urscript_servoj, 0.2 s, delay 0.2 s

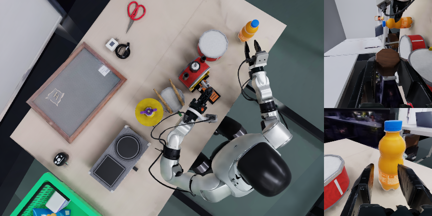R joints 4 -14 -27 -4 19 7 -5, 298 -384 106, 86 -51 -5, -51 -86 -1, 36. L joints -41 34 -38 -12 34 -25 -25, 262 -90 204, 22 -97 -11, -1 11 -99, 28. Camera 257 149 1194, 7 -6 -100, -66 -75 0
servoj([0.0631, -0.2443, -0.4757, -0.0703, 0.3264, 0.1165, -0.0834]) # right
rq_move(143) # right
servoj([-0.7113, 0.5919, -0.6650, -0.2155, 0.5851, -0.4286, -0.4306]) # left
rq_move(166) # left

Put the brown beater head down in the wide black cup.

servoj([0.2989, -0.5664, -0.6600, -0.4017, 1.0098, 0.6315, 0.4130]) # right
rq_move(166) # right
servoj([-0.8833, 0.7041, -0.5600, -0.0539, 1.2271, -0.8089, 0.1860]) # left
rq_move(255) # left
